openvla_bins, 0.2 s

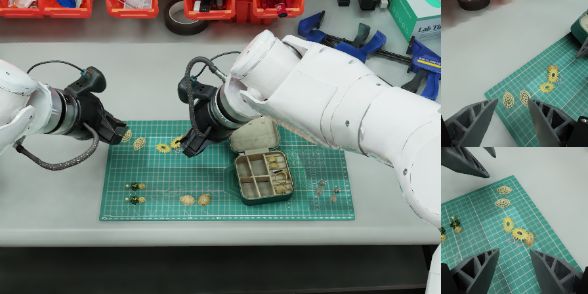R -50 -13 978, -45 29 84, 49 -71 51, 36. L -190 -41 977, 39 7 92, 77 53 -37, 36. Camera 850, 0 -57 -82

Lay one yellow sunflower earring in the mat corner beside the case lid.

117 126 132 129 124 123 113 128 128 128 127 128 128 109
